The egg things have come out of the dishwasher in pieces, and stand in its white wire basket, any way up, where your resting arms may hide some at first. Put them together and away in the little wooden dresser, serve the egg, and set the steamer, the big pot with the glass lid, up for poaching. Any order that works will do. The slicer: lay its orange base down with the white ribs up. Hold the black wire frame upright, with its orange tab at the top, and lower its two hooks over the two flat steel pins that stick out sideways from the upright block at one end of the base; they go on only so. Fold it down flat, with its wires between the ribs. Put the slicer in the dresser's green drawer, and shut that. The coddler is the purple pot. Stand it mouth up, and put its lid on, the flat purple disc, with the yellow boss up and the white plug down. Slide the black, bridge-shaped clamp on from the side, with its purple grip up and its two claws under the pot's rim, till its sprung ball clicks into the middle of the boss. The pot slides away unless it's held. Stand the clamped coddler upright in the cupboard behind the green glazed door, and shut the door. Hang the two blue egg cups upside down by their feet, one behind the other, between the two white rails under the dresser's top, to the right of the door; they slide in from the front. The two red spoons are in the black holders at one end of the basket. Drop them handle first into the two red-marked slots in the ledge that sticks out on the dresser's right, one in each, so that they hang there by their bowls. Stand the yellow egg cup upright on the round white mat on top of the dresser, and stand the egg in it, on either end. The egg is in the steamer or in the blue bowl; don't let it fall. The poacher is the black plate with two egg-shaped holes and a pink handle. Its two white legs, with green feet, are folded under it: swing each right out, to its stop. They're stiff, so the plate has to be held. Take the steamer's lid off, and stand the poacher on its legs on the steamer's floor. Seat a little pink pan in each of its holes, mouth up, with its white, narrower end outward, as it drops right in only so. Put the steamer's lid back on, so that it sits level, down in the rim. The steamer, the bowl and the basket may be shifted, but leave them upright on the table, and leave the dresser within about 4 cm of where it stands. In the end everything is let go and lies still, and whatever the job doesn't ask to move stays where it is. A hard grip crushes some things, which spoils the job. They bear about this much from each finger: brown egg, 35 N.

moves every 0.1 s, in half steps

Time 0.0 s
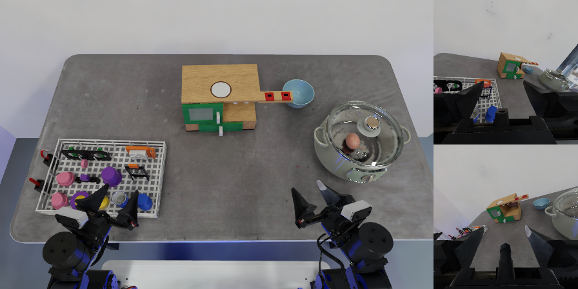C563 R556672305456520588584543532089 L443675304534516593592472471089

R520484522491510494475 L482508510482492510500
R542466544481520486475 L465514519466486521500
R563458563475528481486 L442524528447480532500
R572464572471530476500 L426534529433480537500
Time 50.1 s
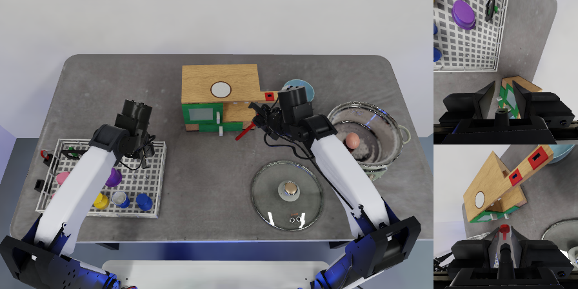C563 R532679357463574555578558475022 L448685348492585552485447584038

R587438566562478435490 L349522534483494560500
R592434560556482430490 L348530522478494559500
R596432555552484428490 L348534515475494559500
R589432545544488431490 L349538502470496555500
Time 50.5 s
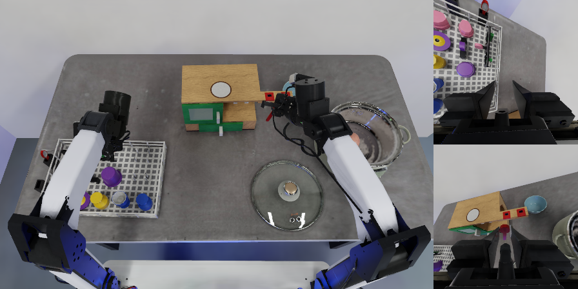C563 R548669367484565575597525500022 L419691352459583539498457590038

R581434536538490435490 L350538494466496553500
R549456522522496458490 L352536483461496549500
R522474511512498482490 L354536474457496547500
R506486505507500495490 L364532465456494542500
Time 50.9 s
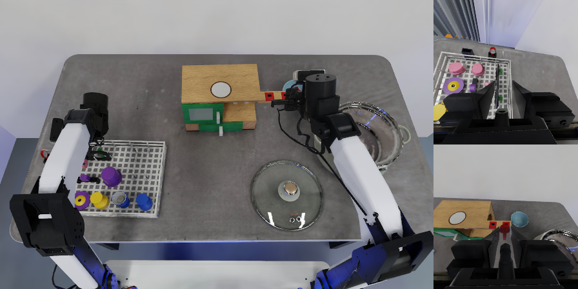C563 R556663370495558581600502505022 L392698349435574518503480598038

R503488505 L373528461456494538500
R503490505 L410520468465496527500
R503490505 L440512476474498518500
R504492502 L473504489487502509500
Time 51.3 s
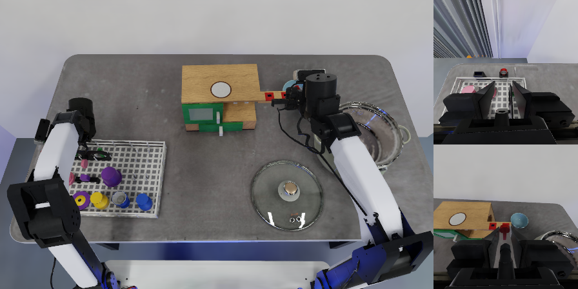C563 R556662371495557582600501505022 L376701343425566502502499600038

R503496501 L487502495493500505500
L494502499
L496500498
L496502498
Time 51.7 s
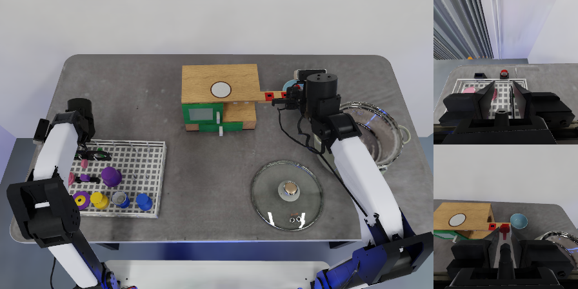C563 R556662371495556583600501505022 L376701343424565502503500600038

L496502498
L496502498
hold
hold
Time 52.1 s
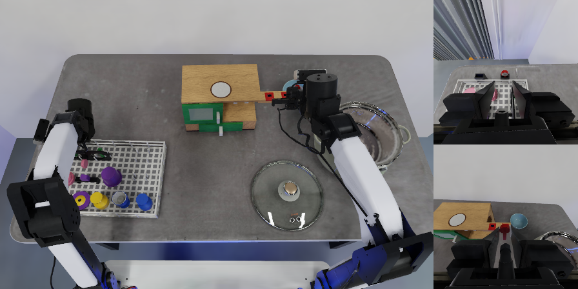C563 R556662371495556583600501505022 L375701343424565501502501600038

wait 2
R499502520 L480516502499502503500
R500502539 L458530502
R499506559498502501490 L447538505
R498508567 L450538508
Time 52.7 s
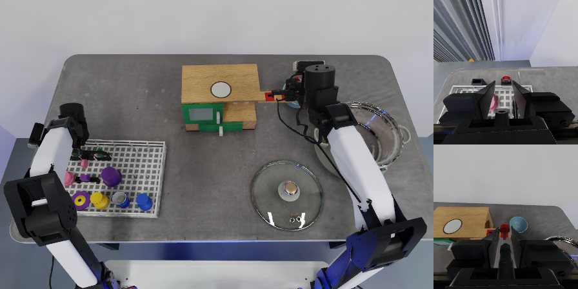C563 R557662379497556583600501503022 L368707342422563500502502600038

R499508554 L466530511
R499510537 L480520509
R495504518 L496510508
R495504506 L501506504
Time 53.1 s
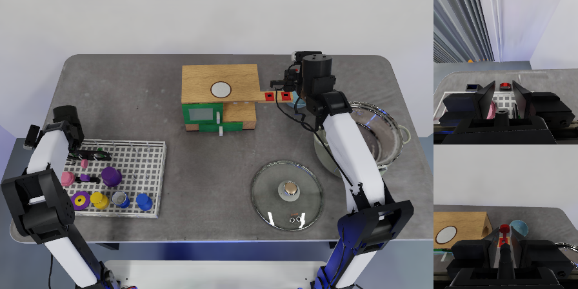C563 R557662386497556583600501502022 L363709343422563500502502600038

R496506501 L503506505502502496462
R496504501 L503506505502500496462
R494504499 L503504505502500496476
R494504499 L504504502501500497480
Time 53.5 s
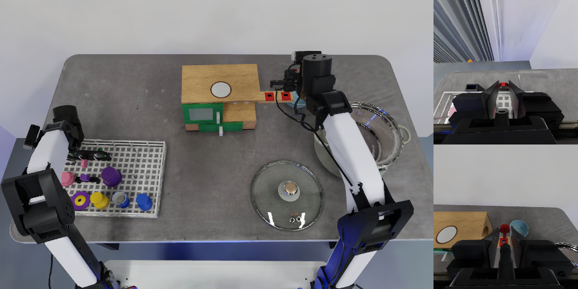C563 R557663386497556583600501503022 L364709343422563501502502600022

R496504501 L504504502501500497480
R496504501 L503504501502500499480
L504492502
L504478502
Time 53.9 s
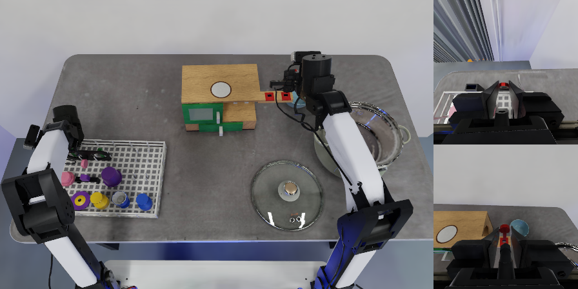C563 R557663386497557582600502503022 L364709343423563501502502600022

L504440499
L506408498
L506410498
L504434495
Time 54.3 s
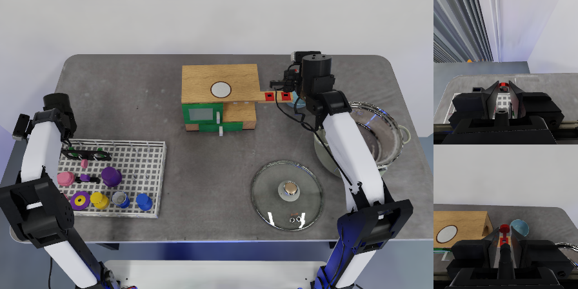C563 R557663386497557582600502503022 L364696344423564502503500600022

L503468493
L499482496
L498488497
L499488498
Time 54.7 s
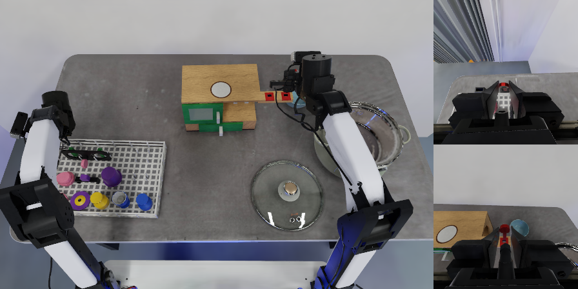C563 R557663386497557582600502503022 L365695344424565501503501600022

L497488499
L497488499
L497488499
L498490497
L499494498
hold
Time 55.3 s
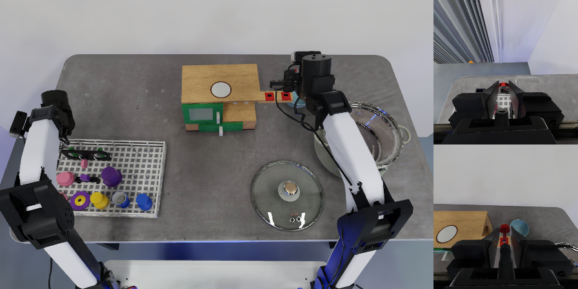C563 R557663386497557582600502503022 L365693344423564501502501600022

hold
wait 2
R497506499
R496510498
R497506499
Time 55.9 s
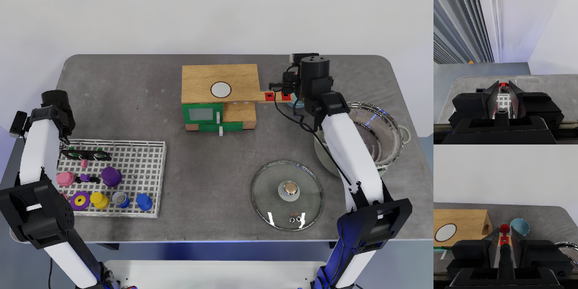C563 R556665386496558582600501503022 L365693344423563501502501600022

R500502500
R501504502
R500506500
R500508500
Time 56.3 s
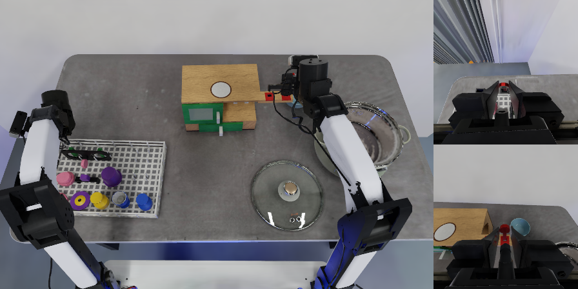C563 R556667386496557582600501504022 L365693344423563501502501600022

R500512500
R501514502
R499516503
R500500500
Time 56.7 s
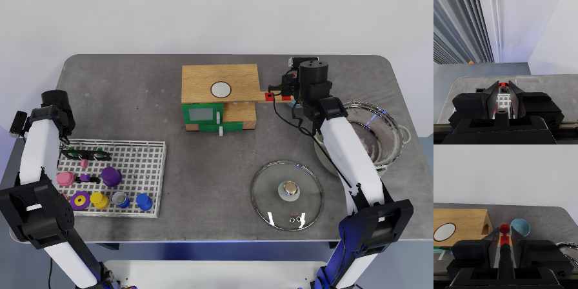C563 R556667385496556583600501503022 L365693344423563501502501600022

R500500500500500500490
hold
hold
hold
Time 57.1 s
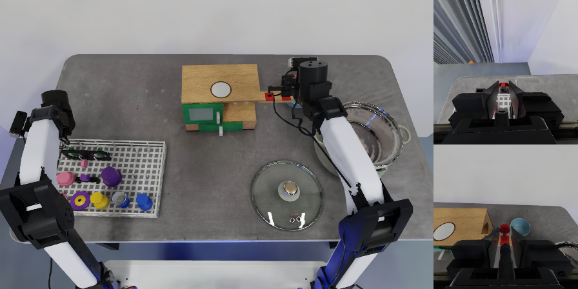C563 R556667385497556583600501503022 L365693344423563501502501600022

hold
R501504502
R502510503
R502514503
R499512503
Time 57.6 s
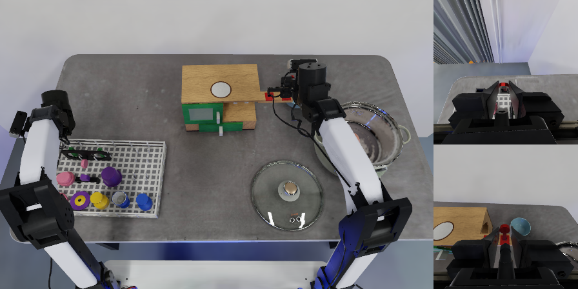C563 R556669386496556583600501504022 L365693344423563501502501600022

R499508503
hold
hold
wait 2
R500514500 L538474510489526488490
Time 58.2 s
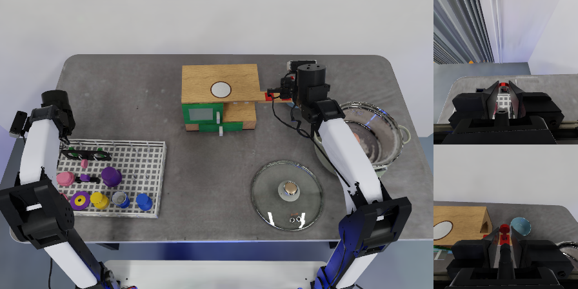C563 R556671386496556583600501504022 L365693344423564502504502600022

R500530500 L576446523481552476490
R500544500 L611436530476574468490
R500548500 L620444526476580468490
R500538500 L620486529472584470490
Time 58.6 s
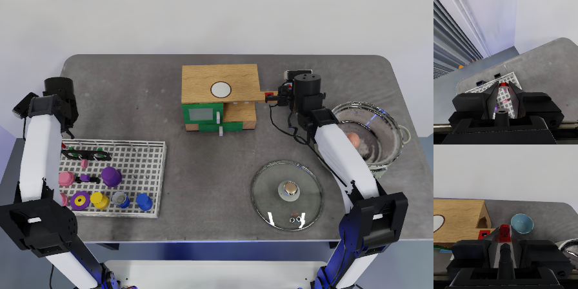C563 R556680385496557582600501504022 L384683349440577521546511588022

R500526500 L617512536476586473490
R500508500 L617528543481590476490
L619532546487590477490
R499500498500500500515 L622526547494592480490
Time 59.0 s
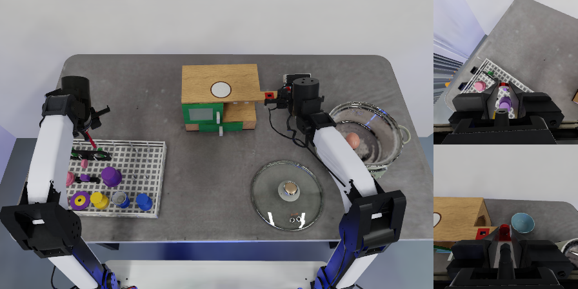C563 R556682386496556583600501504022 L405688356468588535586511551022

R499500498500500500515 L624524543498592482490
R499500498500500500513 L629520535503594483490
L630514530506596484490
R500484468 L631508521510596483490
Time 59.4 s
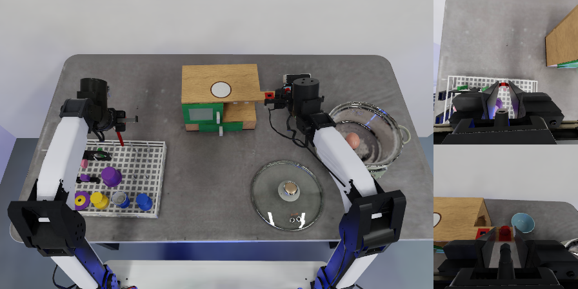C563 R556682385496556583600501504035 L428693361500590543600502496022

R500466437 L631502517516596484490
R462470427498476487500 L634500507520594484490
R425490433495454475500 L632494501525594483490
R392516431492432464493 L631488492529594482490
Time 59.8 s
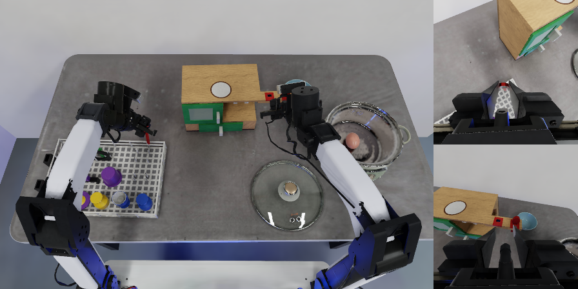C563 R547677372486557581597493522034 L450694362532584543582497443022

R380522427496422459493 L629482486534594482490
R378518421502418457495 L627480476537592479490
R383516418505416458500 L624476468540590477490
R392516410508414463500 L618470460543588475490
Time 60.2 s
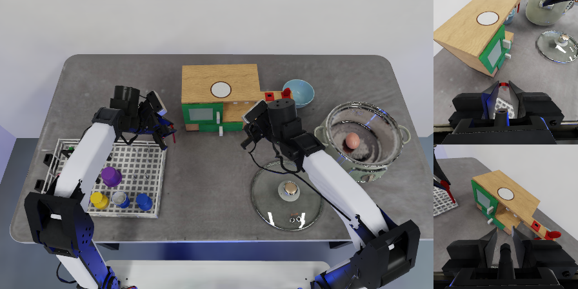C563 R523680358461563567569472566029 L472692357561572532541506409022

R396516402512414465500 L615464455547586473490
R410512404514420471500 L607462448549584469490
R420510409513426474500 L600460441551582468490
R457506445509454484500 L587460440549572466490
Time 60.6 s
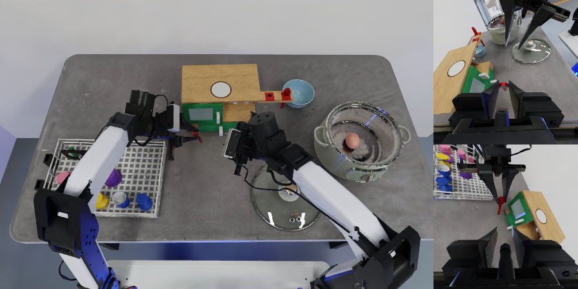C563 R507682341444566549526457587029 L490688348583554514496531405022

R486504476504480492500 L576460441545564467490
R502502496 L544470462529540475490
L520478479514520485490
L504488492504508492490
